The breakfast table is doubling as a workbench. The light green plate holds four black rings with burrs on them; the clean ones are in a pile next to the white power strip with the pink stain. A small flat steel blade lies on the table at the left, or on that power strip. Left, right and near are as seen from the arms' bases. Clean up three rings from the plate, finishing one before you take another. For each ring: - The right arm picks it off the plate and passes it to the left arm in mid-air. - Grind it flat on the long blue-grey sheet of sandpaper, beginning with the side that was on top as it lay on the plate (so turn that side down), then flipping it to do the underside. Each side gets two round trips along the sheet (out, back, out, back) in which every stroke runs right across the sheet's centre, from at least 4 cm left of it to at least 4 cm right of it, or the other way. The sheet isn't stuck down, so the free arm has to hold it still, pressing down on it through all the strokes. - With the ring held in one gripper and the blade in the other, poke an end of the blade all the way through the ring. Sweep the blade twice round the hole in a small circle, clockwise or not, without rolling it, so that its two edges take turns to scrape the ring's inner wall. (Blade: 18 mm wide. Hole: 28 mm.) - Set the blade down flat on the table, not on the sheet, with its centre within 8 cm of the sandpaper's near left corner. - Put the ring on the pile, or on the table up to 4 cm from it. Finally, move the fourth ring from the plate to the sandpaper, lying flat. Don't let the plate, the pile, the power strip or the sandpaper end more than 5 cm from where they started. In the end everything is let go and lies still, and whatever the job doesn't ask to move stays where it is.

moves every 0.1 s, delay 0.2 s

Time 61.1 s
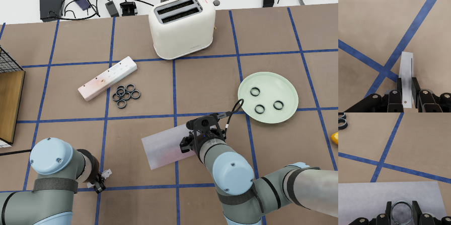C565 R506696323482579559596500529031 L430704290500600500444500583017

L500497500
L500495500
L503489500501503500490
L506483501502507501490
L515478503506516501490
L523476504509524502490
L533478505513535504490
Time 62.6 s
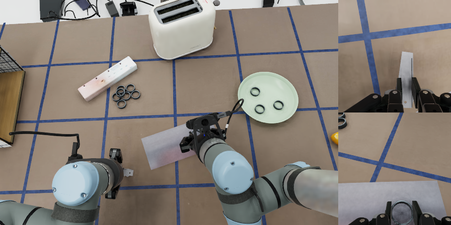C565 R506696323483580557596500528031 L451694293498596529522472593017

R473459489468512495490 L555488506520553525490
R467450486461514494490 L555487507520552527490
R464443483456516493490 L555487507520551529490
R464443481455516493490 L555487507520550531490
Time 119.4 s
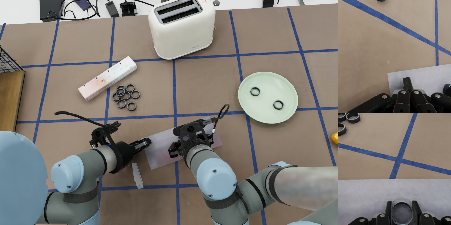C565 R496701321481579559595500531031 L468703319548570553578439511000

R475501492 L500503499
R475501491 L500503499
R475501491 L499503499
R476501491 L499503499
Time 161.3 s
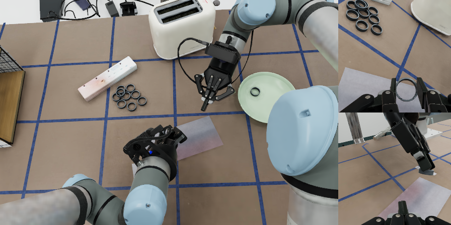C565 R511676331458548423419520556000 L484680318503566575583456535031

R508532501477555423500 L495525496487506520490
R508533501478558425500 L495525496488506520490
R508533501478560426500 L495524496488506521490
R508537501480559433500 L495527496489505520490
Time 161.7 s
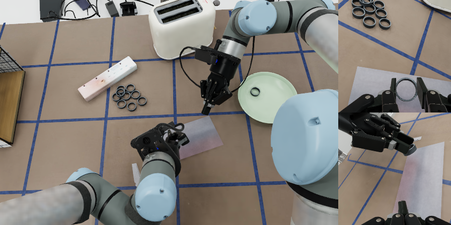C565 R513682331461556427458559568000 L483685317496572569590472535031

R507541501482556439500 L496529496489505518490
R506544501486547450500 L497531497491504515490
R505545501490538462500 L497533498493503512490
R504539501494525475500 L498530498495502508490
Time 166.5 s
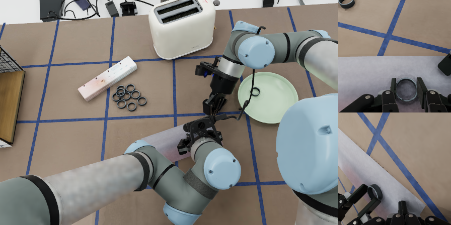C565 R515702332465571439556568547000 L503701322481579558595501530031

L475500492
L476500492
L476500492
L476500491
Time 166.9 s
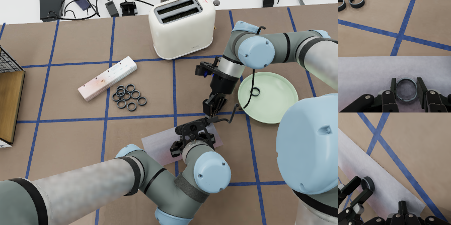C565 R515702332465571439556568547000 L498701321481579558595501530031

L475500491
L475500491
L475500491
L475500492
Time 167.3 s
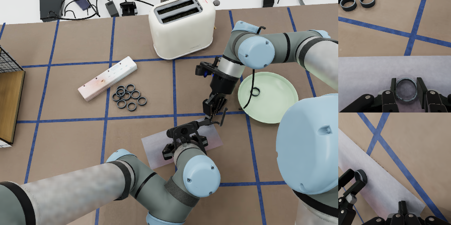C565 R515702332465571439556568547000 L492701319481579558595501530031

L476501492
L477501493
L479501493
L483501494
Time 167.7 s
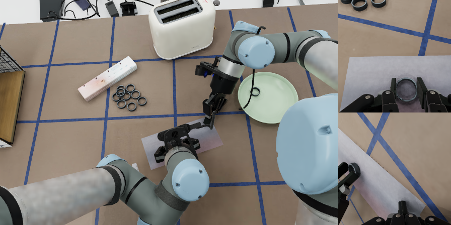C565 R515702332465571439556568547000 L487701317481579558595501530031

L486501495
L492501497
L497501498
L503501500
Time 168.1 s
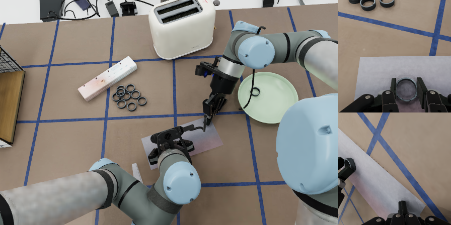C565 R515702332465571439556568547000 L483701316481579558595501530031

L507501501
L513501503
L518501505
L522501506
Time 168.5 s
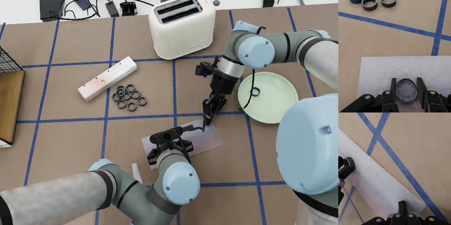C565 R515702332465571439556568547000 L482701316480579558595501531031

L523501506
L524501507
L525501507
L524501506
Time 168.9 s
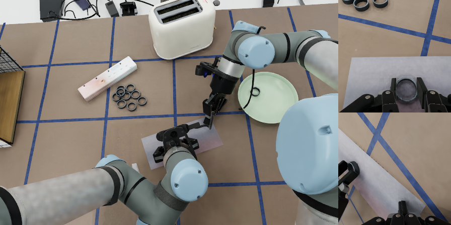C565 R515702332465571439556568547000 L487701318480579558595501531031

L524500506
L524500506
L525500507
L525500507
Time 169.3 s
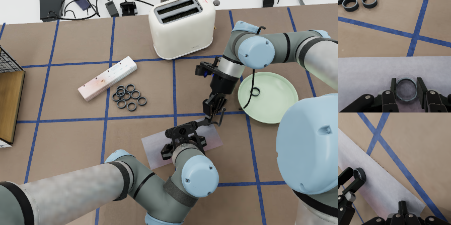C565 R515702332465571439556568547000 L492701319480579558595501531031

L525500507
L524501507
L524501507
L522501506
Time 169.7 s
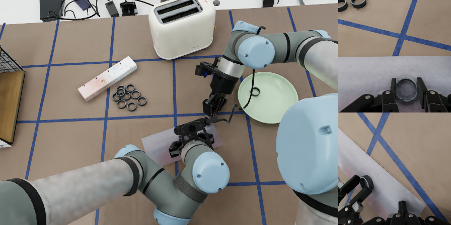C565 R515702332465571439556568547000 L498701321480579558595501531031

L520501506
L516501504
L513501503
L507501501
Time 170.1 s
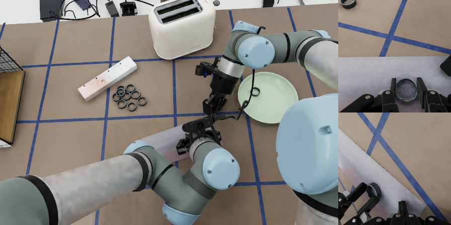C565 R515702332465571439556568547000 L503701323480579558595501531031

L503500499
L497500497
L493500496
L487500494
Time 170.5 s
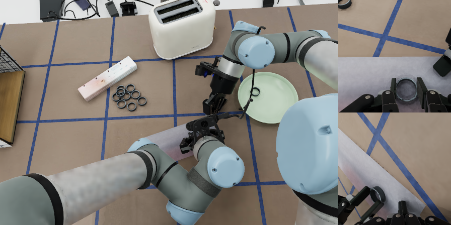C565 R515702332465571439556568547000 L505701324480579558595501531031

L482500493
L478500493
L476500492
L475500492
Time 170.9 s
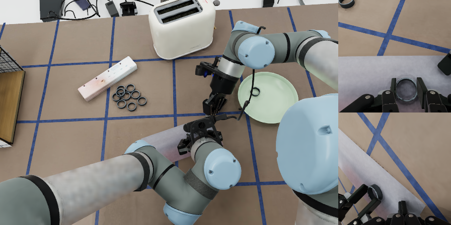C565 R515702332465571439556568547000 L503701322481579558595501530031

L475500492
L476500492
L476500492
L476500492
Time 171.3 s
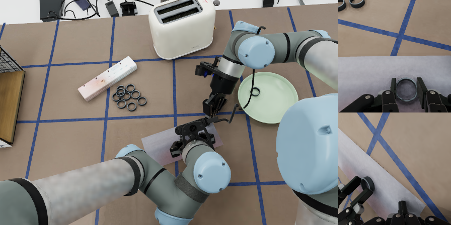C565 R515702332465571439556568547000 L497701320481579558595501530031

L475501492
L475501491
L476502492
L477501492
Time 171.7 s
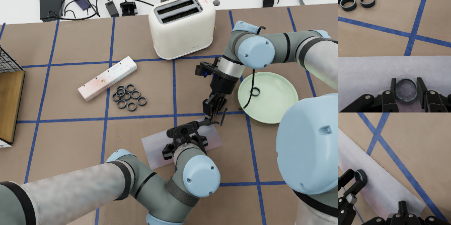C565 R515702332465571439556568547000 L491701319481579558595501530031

L478501492
L480501493
L482501493
L484501494
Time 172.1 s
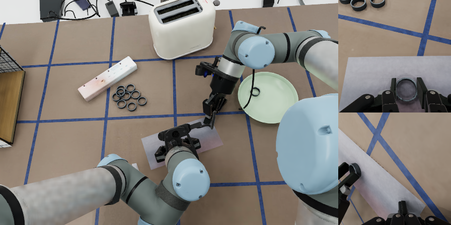C565 R515702332465571439556568547000 L487701317481579558595500530031

L486501495
L488501495
L490501496
L493501497
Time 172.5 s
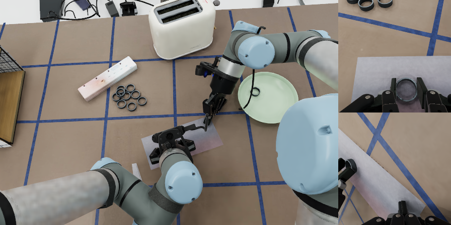C565 R515702332465571439556568547000 L483701316481579558595501530031

L495501497
L496495498
L497489498
L498483499
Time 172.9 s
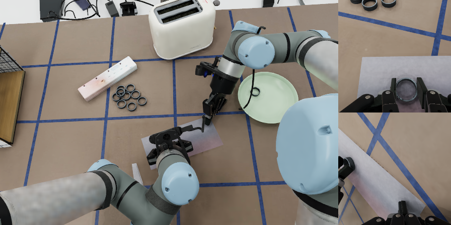C565 R515702332465571439556568547000 L482701316481579558595501530031

L499478500
L500482500
L500487500
L500492500
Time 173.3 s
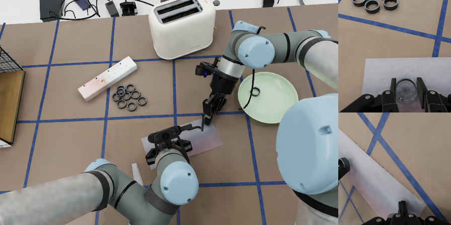C565 R515702332465571439556568547000 L481698315480579558595501530031

L500495501
L500500500
L500500500
hold
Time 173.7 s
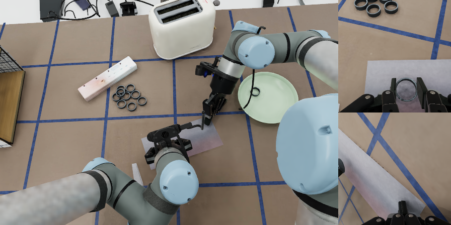C565 R515702332465571439556568547000 L481696315480579558595501530031

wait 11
R501499499 L500497500500500499490
R501497500 L501494500501499498490
R500488500499502499500 L502484501504498493490
R500479499498503498500 L503475502508497488490
R498465500494509495540 L505464504513494479490
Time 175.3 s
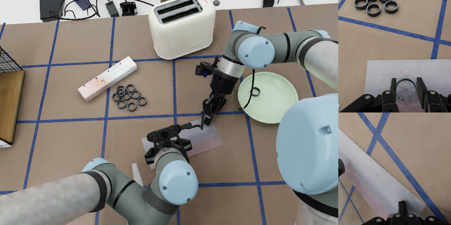C565 R515702332465571439556568546000 L481696315481579558595500531031

R495453501492514491540 L507455505517492472490
R492445501487521486540 L508448505521491466490
R491440502484527482540 L509444505524490462490
R489436502481532479540 L509441505525489460490
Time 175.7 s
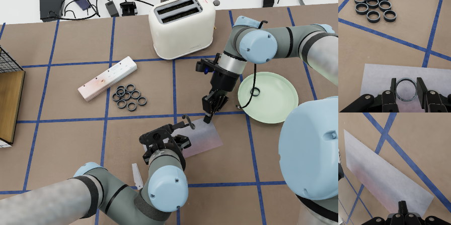C565 R515695331464569438562568540007 L482689316490576564593483534031

R488435502479535477525 L509440505526489459490
R487434502478537476514 L509439505526488458490
R487434502477538476514 L508440505526488457490
R487434502477538475500 L508441505526488457490
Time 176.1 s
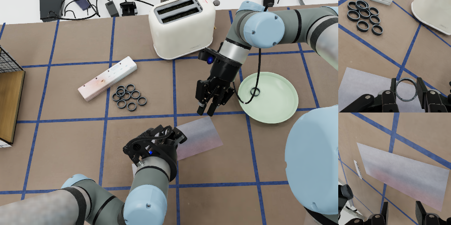C565 R512681332460566437579560512046 L485675317506562579578448535031

R487434502477538475500 L508441504527489457490
R487434501476538475500 L508441504527489457490
R487434501476538475500 L508441503527489458490
R486437499478536476500 L509445506525490460490
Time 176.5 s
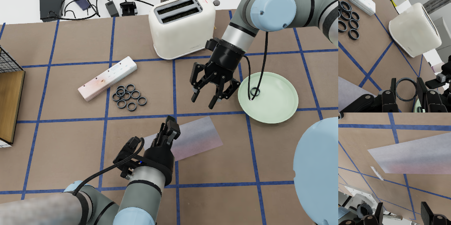C565 R509665332453563438588541476054 L487661319515539591550418527031

R485440498479534478500 L511449507523490463490
R482450493483529482500 L513459510518492470490
R479459488486523485500 L514468512514494477490
R478471485491516490500 L513479511509496485490
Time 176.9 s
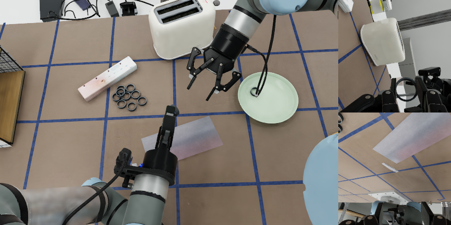C565 R505651332448561441581516444054 L489648321516513598518402510031

R479481482494510493500 L512487510506498491490
R483489485497506496500 L509493507503499495490
R487494488498503498500 L506496505502499497490
R491496492 L504498503
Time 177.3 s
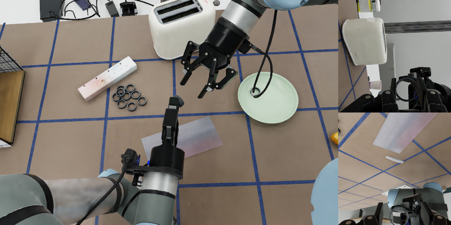C565 R500642328445561444572501431054 L492642323513502599502400502031

R495498495 L502499501
R497498497
R498498498
R499499499
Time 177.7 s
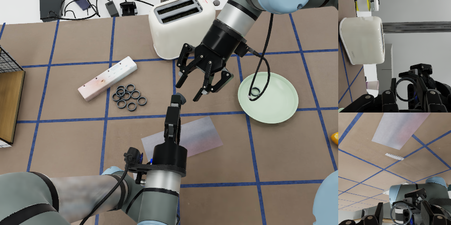C565 R498642327445561444571500430054 L493642324512501599501400501031

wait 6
R499500499
hold
R496501496
R494502494501501500500
R493503493
R493503492
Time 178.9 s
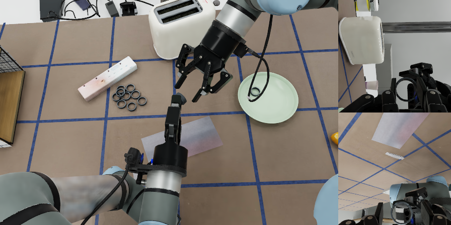C565 R497642326444561444571500430054 L493642324512501599501400501031

R494502494
R496502495
R497501497500501500460
R498501499500501499460
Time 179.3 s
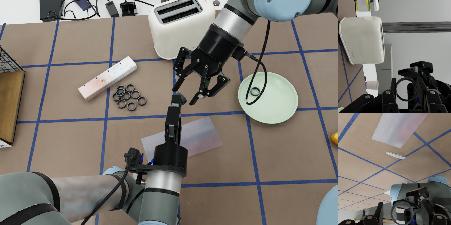C565 R496642324444562445571501429054 L493642324512501599501400501031

R499500499500501499460
hold
R500500500500500500460
R500500500500500500469
